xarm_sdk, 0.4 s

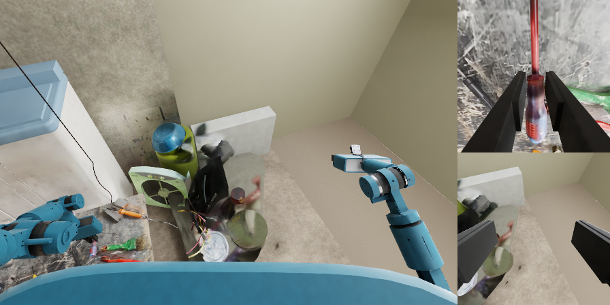R 598 -433 430, 75 -3 -66, -3 -100 2, 72. L 420 634 60, -1 -1 -100, 31 -95 1, 19. Base. Camera 62 -2 1069, 66 1 -75, 1 -100 -1
right.set_servo_cartesian([597.6, -432.7, 429.6, 178.1, -48.6, -0.2])
right.set_gripper_position(850)
left.set_servo_cartesian([419.5, 633.8, 60.3, 179.6, 0.9, 18.1])
left.set_gripper_position(219)
base.move(0.0, 0.0, 0.0)

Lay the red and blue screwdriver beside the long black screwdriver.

right.set_servo_cartesian([597.2, -432.5, 430.5, 178.1, -48.5, -0.2])
left.set_servo_cartesian([425.9, 646.5, 53.4, 179.7, 0.8, 17.9])
left.set_gripper_position(0)
